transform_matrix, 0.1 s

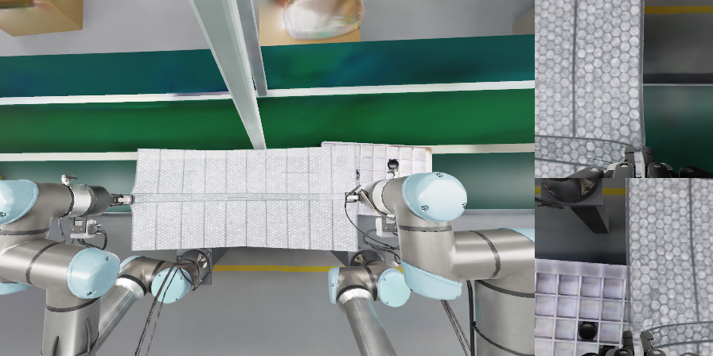R 307 -238 343, 0 0 -100, 0 100 0, 9. L 305 463 343, 0 0 -100, -1 100 0, 9. Camera 306 2 985, 9 5 -99, -1 -100 -5
right matrix: -1.000 0.001 0.002 0.307 0.001 1.000 0.001 -0.238 -0.002 0.001 -1.000 0.343; gripper: 0.009
left matrix: -1.000 -0.007 0.004 0.305 -0.007 1.000 0.000 0.463 -0.004 0.000 -1.000 0.343; gripper: 0.009

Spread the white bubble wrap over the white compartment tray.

right matrix: -1.000 -0.006 0.002 0.313 -0.006 1.000 0.001 -0.311 -0.002 0.001 -1.000 0.389; gripper: 0.000
left matrix: -1.000 -0.014 0.003 0.304 -0.014 1.000 0.001 0.390 -0.003 0.001 -1.000 0.389; gripper: 0.000
